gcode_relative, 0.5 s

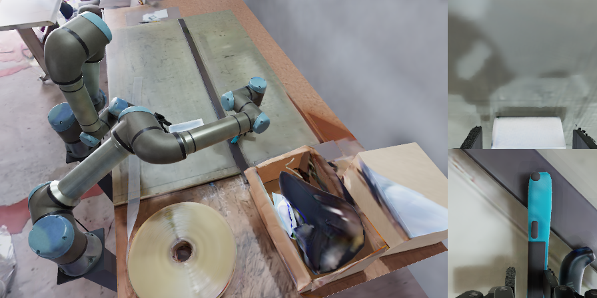R 782 104 30, -11 9 -99, -65 75 14, 27. L 435 226 21, 66 1 -75, 0 100 1, 80. Camera 429 -675 998, 18 58 -80, 95 -30 0

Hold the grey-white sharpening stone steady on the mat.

T1 G91 G1 X-4.8 Y4.6 Z-2.6 A0.0 B-0.1 C0.0 S26.7
T2 G91 G1 X-1.1 Y0.7 Z-0.5 A0.1 B0.1 C0.0 S79.8
